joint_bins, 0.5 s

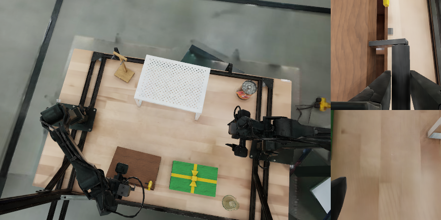R joints 2 54 59 -66 2 2, -2 -244 218, 1 47 -88, 100 -1 0, 79. L joints -49 105 80 -44 -20 -41, -286 148 128, -4 -47 -88, -100 8 0, 13. Camera -198 -5 1147, 27 4 -96, 16 -99 0

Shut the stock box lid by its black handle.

128 128 128 128 128 128 254 124 141 117 151 127 124 0
